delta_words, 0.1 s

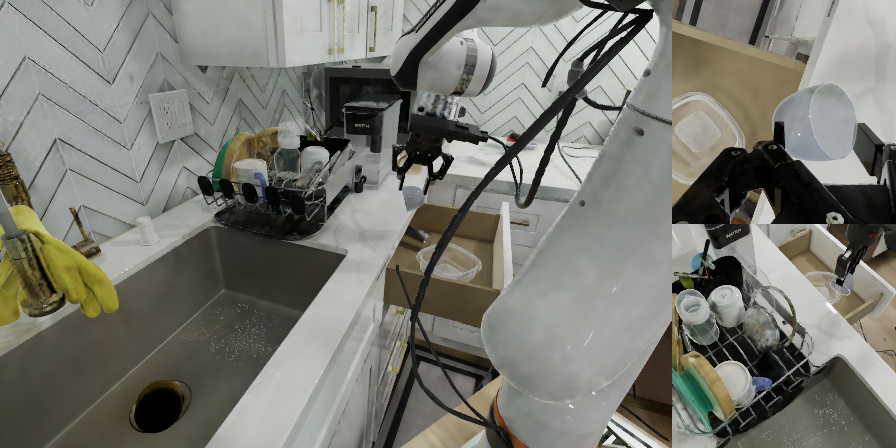R 183 310 780, -15 99 0, -98 -15 10, 55. Camera 426, 0 46 89, 100 0 0

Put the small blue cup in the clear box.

R right 31 down 17 away 24 tipaway 1 ccw 4 tipleft 1 close 40
